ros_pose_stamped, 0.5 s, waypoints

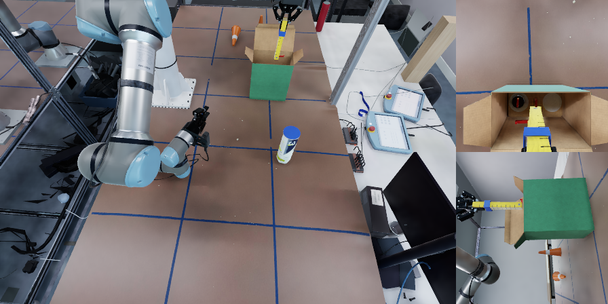R 265 -352 208, 39 92 0, 0 0 -100, 35. L 608 19 428, -3 1 -100, -100 4 3, 23. Camera 421 -1128 995, -4 57 -82, 100 7 0
right_pose: {position: {x: 0.2646, y: -0.3524, z: 0.2080}, orientation: {x: -0.693, y: 0.141, z: -0.138, w: 0.693}}
right_gripper: {position: 0.0348}
left_pose: {position: {x: 0.6076, y: 0.0187, z: 0.4278}, orientation: {x: 0.694, y: -0.720, z: -0.016, w: 0.009}}
left_gripper: {position: 0.0229}

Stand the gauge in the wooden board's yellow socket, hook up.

right_pose: {position: {x: 0.3064, y: -0.3153, z: 0.2498}, orientation: {x: -0.662, y: 0.084, z: -0.155, w: 0.729}}
right_gripper: {position: 0.0421}
left_pose: {position: {x: 0.5758, y: 0.0242, z: 0.4548}, orientation: {x: 0.642, y: -0.752, z: 0.148, w: 0.019}}
left_gripper: {position: 0.0002}
